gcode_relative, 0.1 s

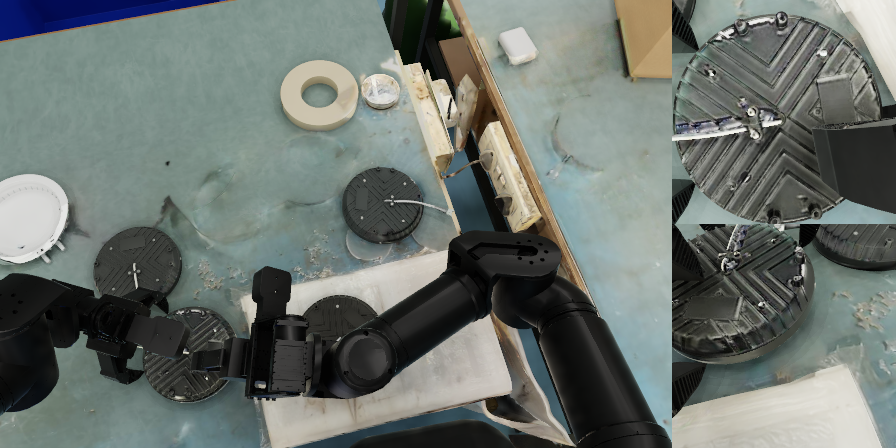R 287 215 34, 15 54 -83, -24 -79 -56, 64. L 358 322 7, -5 -8 -100, -87 49 0, 94. Camera 155 54 889, 36 -9 -93, -23 -97 0

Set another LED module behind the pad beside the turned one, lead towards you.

T1 G91 G1 X5.2 Y-3.2 Z-0.2 A0.2 B0.2 C0.1 S61.2
T2 G91 G1 X0.7 Y-0.8 Z-0.3 A0.0 B0.0 C2.3 S94.4
